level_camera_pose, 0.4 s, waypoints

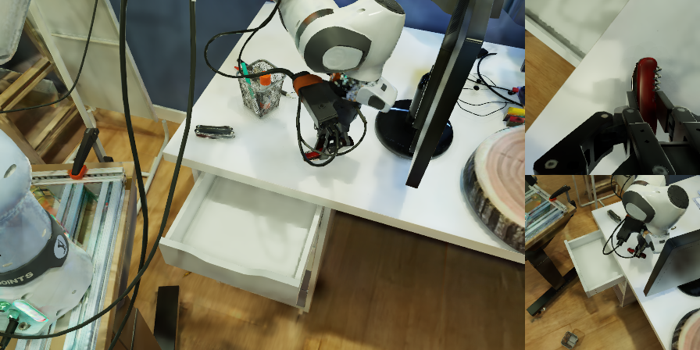R 133 686 618, -20 98 -7, -34 0 94, 23. Camera 749, 0 78 62, 100 0 0
R533671404480598493466500594023

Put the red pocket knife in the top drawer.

R531668399482598493470501595000
